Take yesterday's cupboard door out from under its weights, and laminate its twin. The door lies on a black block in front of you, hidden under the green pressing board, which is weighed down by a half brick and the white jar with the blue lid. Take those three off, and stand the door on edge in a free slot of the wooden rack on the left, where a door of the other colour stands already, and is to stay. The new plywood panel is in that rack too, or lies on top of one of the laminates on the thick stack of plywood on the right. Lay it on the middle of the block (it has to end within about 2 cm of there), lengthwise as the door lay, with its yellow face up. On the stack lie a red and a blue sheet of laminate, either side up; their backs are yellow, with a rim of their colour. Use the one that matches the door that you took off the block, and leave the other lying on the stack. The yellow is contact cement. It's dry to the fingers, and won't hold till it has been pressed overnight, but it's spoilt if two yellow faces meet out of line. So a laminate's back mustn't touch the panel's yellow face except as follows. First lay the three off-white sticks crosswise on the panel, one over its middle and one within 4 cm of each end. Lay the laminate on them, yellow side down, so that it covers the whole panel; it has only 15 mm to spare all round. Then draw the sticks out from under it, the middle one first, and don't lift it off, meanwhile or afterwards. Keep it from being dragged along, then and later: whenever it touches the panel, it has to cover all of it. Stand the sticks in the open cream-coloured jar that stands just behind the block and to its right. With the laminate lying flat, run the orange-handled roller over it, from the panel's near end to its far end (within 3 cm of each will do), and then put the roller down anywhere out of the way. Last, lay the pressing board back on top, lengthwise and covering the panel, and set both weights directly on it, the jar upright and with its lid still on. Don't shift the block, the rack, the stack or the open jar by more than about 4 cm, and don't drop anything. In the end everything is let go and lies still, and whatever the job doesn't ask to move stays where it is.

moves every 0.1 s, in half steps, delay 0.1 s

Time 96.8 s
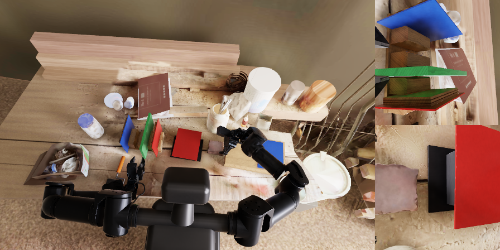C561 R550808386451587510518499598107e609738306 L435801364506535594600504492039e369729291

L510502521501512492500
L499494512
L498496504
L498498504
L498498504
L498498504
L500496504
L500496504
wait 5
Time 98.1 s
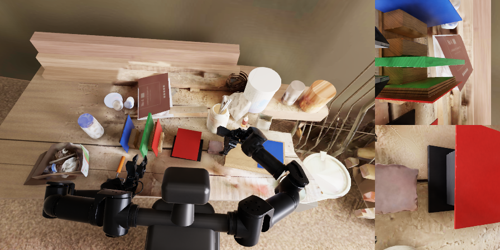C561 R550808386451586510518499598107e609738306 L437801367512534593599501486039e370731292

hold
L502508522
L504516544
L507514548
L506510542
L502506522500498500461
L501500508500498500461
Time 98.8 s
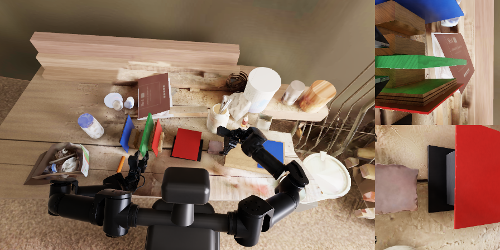C561 R550808386451586510518499598107e609738306 L438804376512534593599501487026e371734294

L500502500500500500473
L500502500500500500486
L498502500500500500486
L498500500500500500486
R484528503 L498474500
R471554507 L498448500
R462562502 L500400504
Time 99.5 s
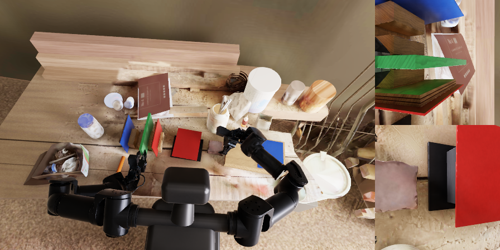C561 R548813388451587510518498598107e607740307 L437801375512536593599501487014e370730294

R468552501 L503370506
R482528502498498498460 L513354511509500493490
R492510499498500498460 L523354512513498487490
R496500500500500500460 L549368513519496470490
R498500500502500500460 L572380515524496456490
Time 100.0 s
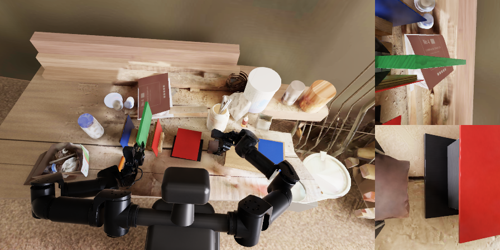C561 R544820388451587509518500598078e603744309 L442769376513528595599491490014e367721292

R498498500500500500460 L599420507523502442490
R498498500500500500460 L613450501522506434490
R498500500500500500460 L617504487510512431490
L619536479501516428490e579646507
L612566469491518429490e585638482
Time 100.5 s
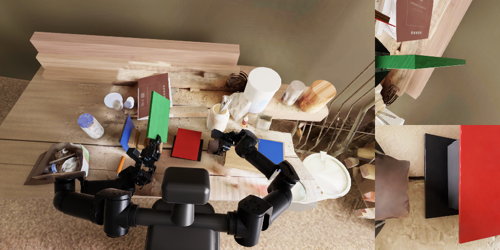C561 R544820388452587509518500598078e603744309 L470760376529502596577440478014e378742298

L599582465483516431490
L591594459478516436490
L586598454474518438490
L574604453470516443490
L566604452468514443490
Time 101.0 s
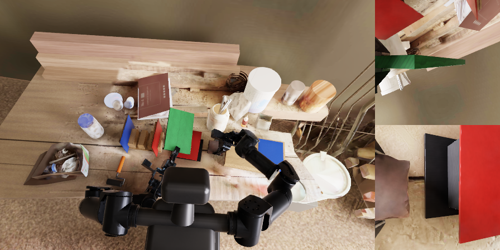C561 R544820388452587509518499598078e603744309 L493783367544501590526404488014e396765293

L545590464476510456490e531532447
L526576475483506467490e523524450
L503554494492500483490
L500534498
L500510502502498500518
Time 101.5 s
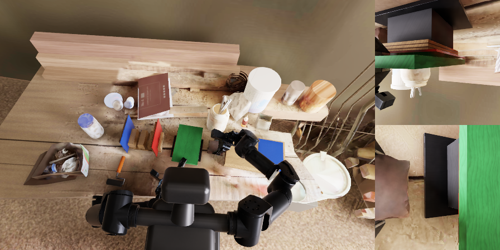C561 R544820388452587509518499598078e603744309 L499801361549501587501400501014e402771285

L500500500502498500518
L500500498500500500515
L498502498500500500505
hold
L500504498
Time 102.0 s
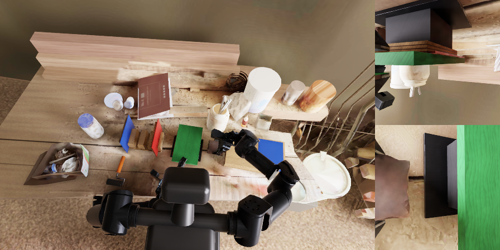C561 R544820388452587509518499598078e604743309 L499801362549500587500400500031e401770284

L500504496
L500504496
L500504496
L500502498
L500502498
L500504498
L502504496
L500502496
L500502498
R498466500500500502490 L487504473
R494432501500500504490 L475504450
R476386504502500518490 L455508424493504511500
R460360504501500528490 L442506413488508517500
R435364496501502528490 L409502426473520531500
R417376492502502526490 L386498444460528544500e360344507
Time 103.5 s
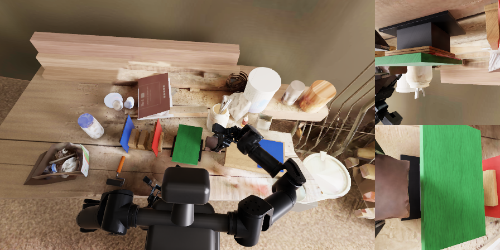C561 R535796385438579507518506598078e605740310 L486802346554516583513401510031e388756281

R389412478503498514490e474516521 L370480484462534548500e366296531
R373440472504498500490e448526541 L368476508462538546500
R358482459505496485490 L365466539472538545540
R360510459507496471490 L367462557478538542540
R397530470506496473490 L368464569486536540540
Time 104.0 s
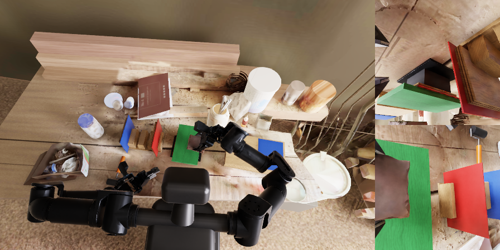C561 R506787377445583509520503598078e595743318 L454799345561564547557423530060e365713287

R428532479504494484490 L365466579493534537540
R474536496503500490490 L367470581495530535534
R490532501 L371470584499528532522
R501518506500500500521 L376470586503526528509
R500506504500500502521 L378472588506524526500
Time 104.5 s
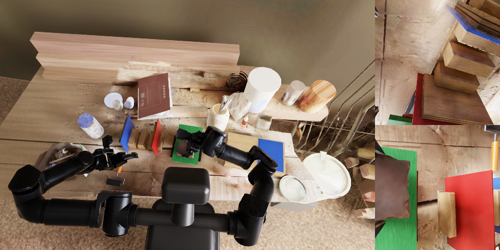C561 R497795374452587509517500599078e584745324 L422793361550583525583446512106e365702289

R502498504502500502519 L380472590510522525500
R504502504500502500507 L384470589512518525500
R504502504 L390468591518516522500
R504502504 L394466592522514520500
R504502502 L394466590524512522500e516532539
